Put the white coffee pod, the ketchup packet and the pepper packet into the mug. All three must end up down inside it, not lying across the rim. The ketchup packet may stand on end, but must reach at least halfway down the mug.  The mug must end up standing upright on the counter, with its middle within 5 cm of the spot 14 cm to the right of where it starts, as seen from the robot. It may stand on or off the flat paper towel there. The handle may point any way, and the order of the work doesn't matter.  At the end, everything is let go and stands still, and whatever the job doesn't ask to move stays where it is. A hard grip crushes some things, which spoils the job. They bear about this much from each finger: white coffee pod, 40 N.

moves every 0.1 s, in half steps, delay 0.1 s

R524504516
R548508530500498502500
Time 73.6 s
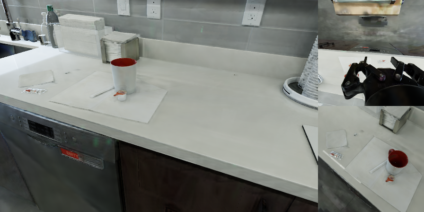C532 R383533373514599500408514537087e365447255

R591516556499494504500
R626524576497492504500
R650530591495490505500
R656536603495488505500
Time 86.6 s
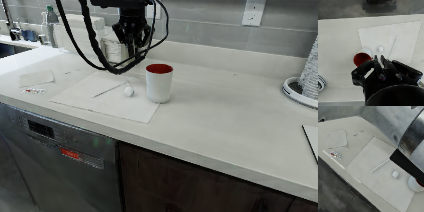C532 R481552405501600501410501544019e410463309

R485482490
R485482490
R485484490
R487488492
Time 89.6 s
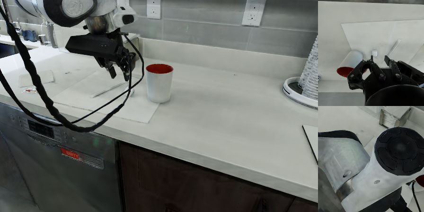C532 R469570404512595529407500538048e402455301

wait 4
R515520508
R528542514
R531560521
R528572527
R525576532
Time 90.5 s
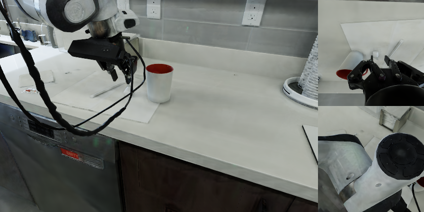C532 R471574404512595529408500538048e403457303

R523574536
R521562536
R519550533
R516534529
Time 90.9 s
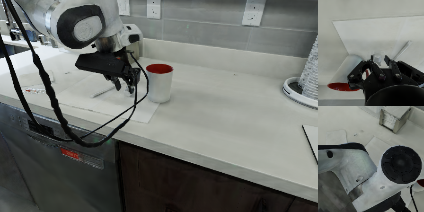C532 R473583406512595529408500539048e408461307

R513524524
R509516522498498498466
R507514519498498498466
R507512517498498498469
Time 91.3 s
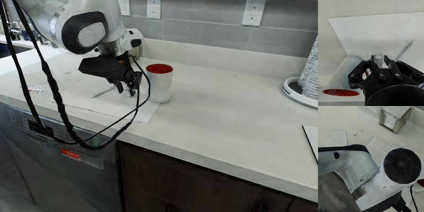C532 R474586408512595529408499539039e409463309

R507512517498498498479
R508512515498498498488
R508512515498498498488
R506484513498498498488
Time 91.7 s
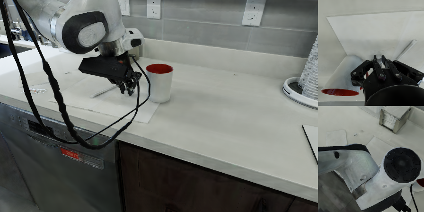C532 R474586408512595530408499538026e410463309

R507454507
R504404501496500499490
R501360492494500501490
R494322485491502503490
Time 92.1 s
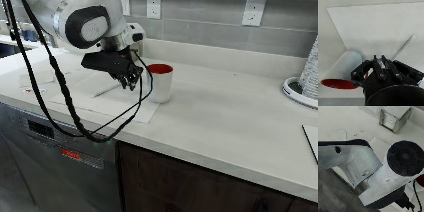C532 R475580412512594531407500537026e409462309

R491300478491502503490
R525332469481502505490
R560372465472502510490
R607446464461502514490
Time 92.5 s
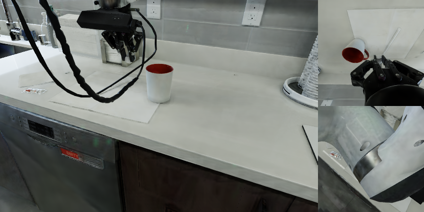C532 R476554412510596527406500535026e404457303

R642504469457500516490
R644542483461498514490
R634558496466496513490
R592546506476498509490
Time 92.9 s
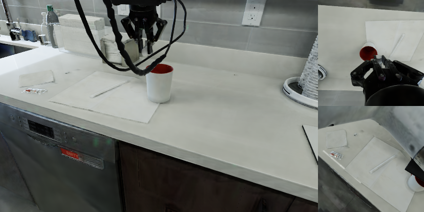C532 R492550405504600508406501535026e412464309

R555524510487498506490
R525502508493500503490
R510488500
R503482492
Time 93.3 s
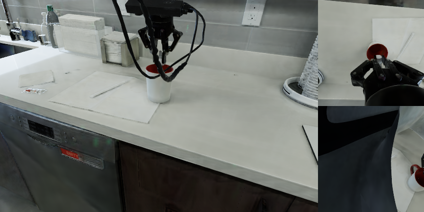C532 R501556407501600503406500534026e421476316

R500486490
R500492490
R499500492
R499504494
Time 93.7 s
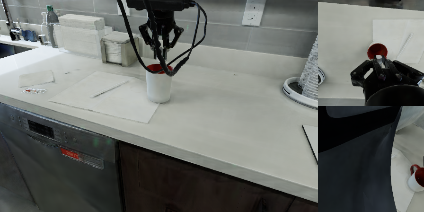C532 R502553407500600501406500534026e421477317

R501504496
R500504498
hold
hold
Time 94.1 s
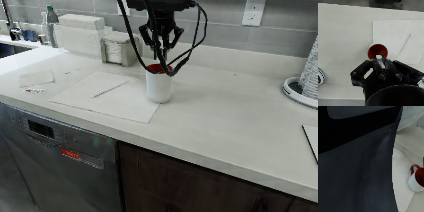C532 R502554406500600500406500534026e421477317

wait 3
R498520502
R498538502
R500560502
R502576502
R504576503
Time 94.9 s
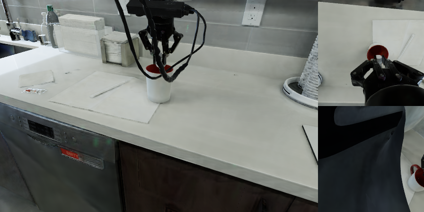C532 R501559406499600500406499534026e422478317

R502568502
R502548502
R502530502
R502514502503500496515
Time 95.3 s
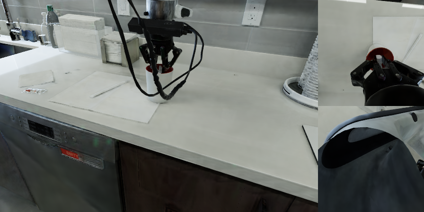C532 R501569406499600500406499534026e423480318

R504506503503500496515
R504502503503500496515
R502502500502500498507
R502474500
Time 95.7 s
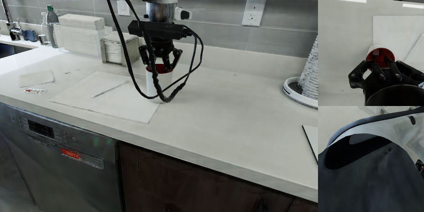C532 R501570406499600500406499534041e423480318

R502446500
R498402502
R490366502
R440382523
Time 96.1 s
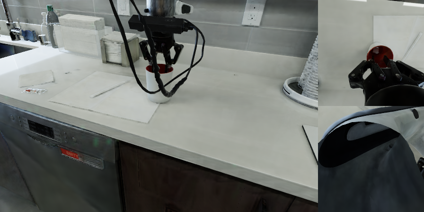C532 R502564407500600501406500534041e422479318

R396414547498498500500
R354462567498498500500
R331496576496496499500
R323514572494498499507
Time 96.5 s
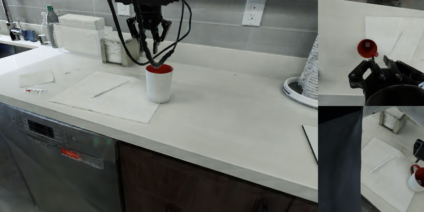C532 R489551416500600502405499531041e417475318

R330518569496498497507
R338520567498500498505
R345522564499500496500
R349530564501500496500
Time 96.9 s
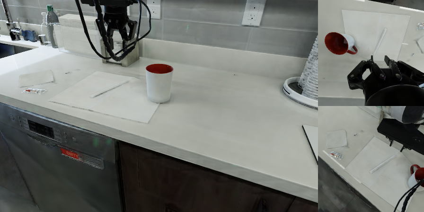C532 R461555430499600500404499528048e409473322

R350536566
R352548569501500496500
R356558571
R361570576500500498500
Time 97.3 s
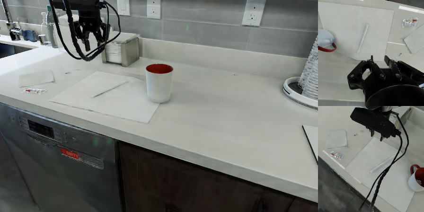C532 R437560440499600500403499525048e402474327

R364580581
R370582584500500498500
R373582588
R395570581
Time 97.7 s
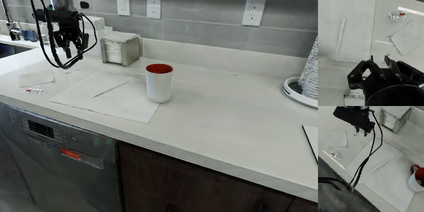C532 R414571449499600499403499523048e396480334

R414558574505502497500
R453536554
R482518536
R503504523
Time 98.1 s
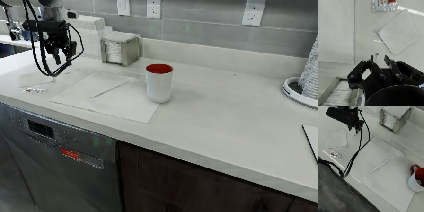C532 R400580457499600499402499522048e391489340

R507498517
R508498513
R507500509
R505502507
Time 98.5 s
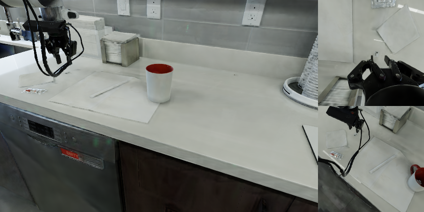C532 R400580459499600501403499522048e391490341

R504504503
hold
hold
hold
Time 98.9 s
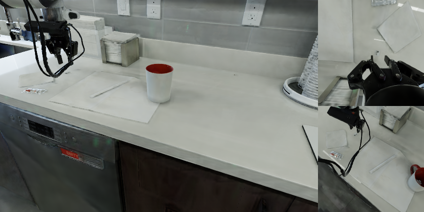C532 R401580460500600501403500524048e391491341

R496498499
hold
hold
R501500496
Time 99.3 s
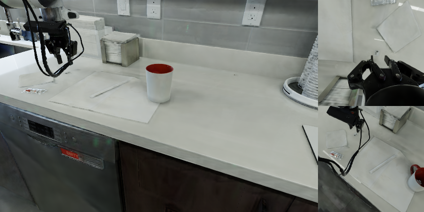C532 R400580460501600501403500524048e390491342

R503500496
R501500496
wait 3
R500514498500508500500
R502530498500514500500
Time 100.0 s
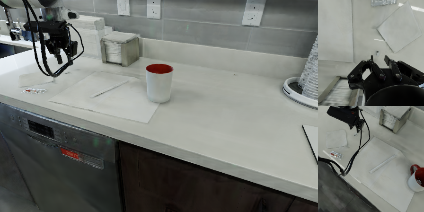C532 R400580460501600501403500524048e390492342

R502540498500512500500
R500544500500508500500
R499540504
R497532508
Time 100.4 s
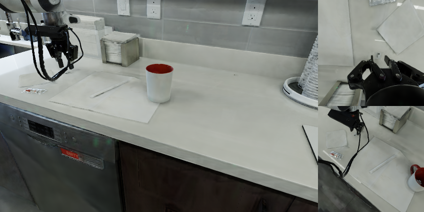C532 R401585459500600499404501529048e391493342

R499524508
R499520510
R499516508
R499516508
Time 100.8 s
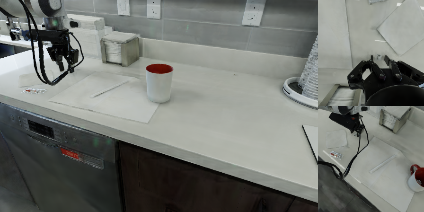C532 R401588459500600498404501529048e391495343

R499516508
R499518508
R499516508504500499460
R499512508504500499460
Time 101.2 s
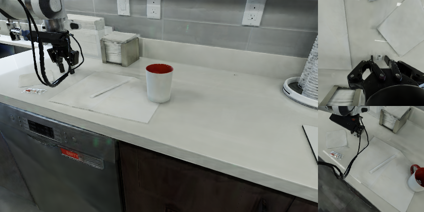C532 R401590459500600498404501529046e391495343

R501512506504500499460
R501512504504502501465
R502512502502502500475
R502512502502502500477
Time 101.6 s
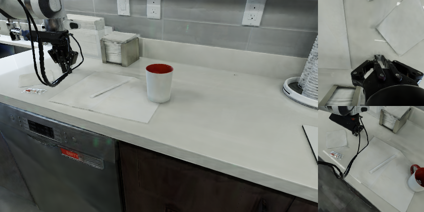C532 R400589460500600499404500529023e391495343

R504488503502500500477
R504464503502500500477
R526426490502506500490
R549394473502512500490
R585380448502522500490
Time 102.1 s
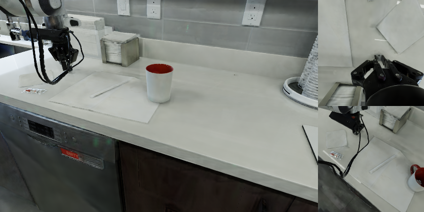C532 R402585460501600500405501531023e391494342

R610380428500528502490
R623394409499532504490
R622408401497532506490
R619424397499532506490
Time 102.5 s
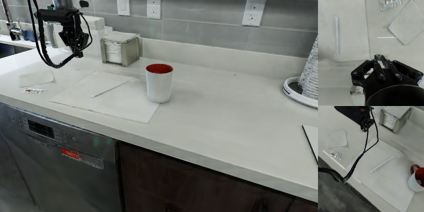C532 R420568454503600501410502543023e396485337

R617434396499532506490
R617448396499532506490
R619456397499532508490
R620470399501530508490
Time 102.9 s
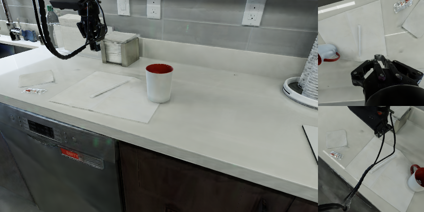C532 R443558442504600500418503557023e402477329

R622480401503528507490
R624490403503526507490
R623496407503524507490
R623500411503524507490
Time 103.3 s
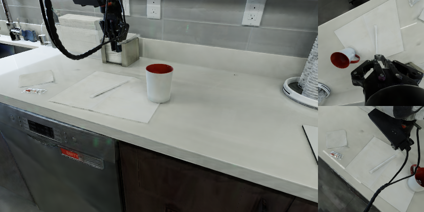C532 R466555428503600498428504570023e407473323

R624502414505522507490
R624502418505520507490
R623504423505518507490
R606504441505514507490
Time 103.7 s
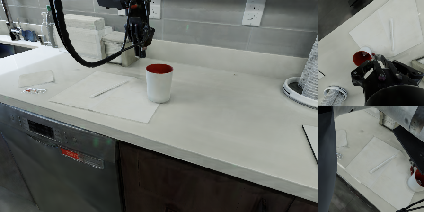C532 R487555413503600498439504579023e414473319

R589506459505510507490
R551506485505504505490
R522506503505498505490
R502506514505496505490
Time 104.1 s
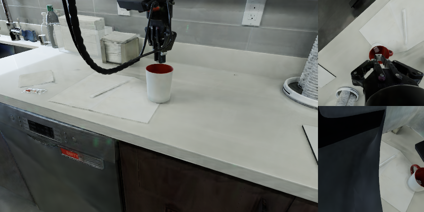C532 R502555404503600497446504584023e419475317

R493502517505494507490
R492502515505494507490
R492502515505494505490
R494502511505494505490
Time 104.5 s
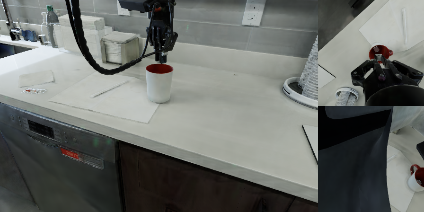C532 R502555405502600498446503584023e419476318

R497502508
R499502504
hold
hold
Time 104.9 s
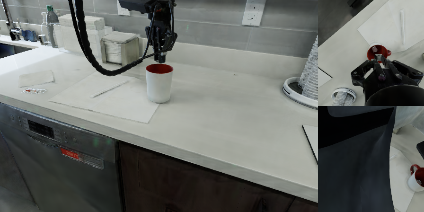C532 R501555406500600500444500583023e420477318

hold
hold
hold
hold
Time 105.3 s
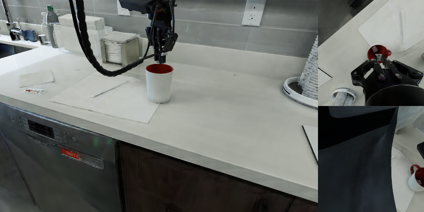C532 R501556406500600500444500583023e420477318

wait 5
R500518500
R500536500
R500558500
R500574500
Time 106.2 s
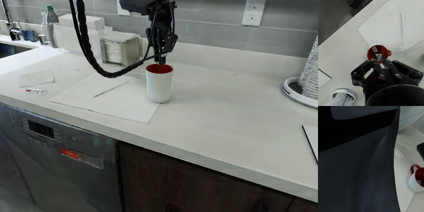C532 R501557406500600500444500583023e420477318

R498576498
R498568498
R498548498
R496532497
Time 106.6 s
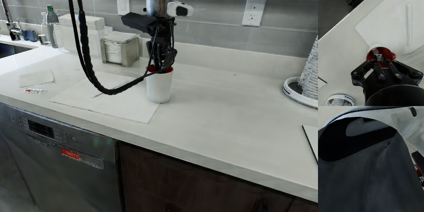C532 R501568406500600500444500583023e421480319

R496516497500502498514
R496508497500502498514
R496504497500502498514
R496504497500502498507
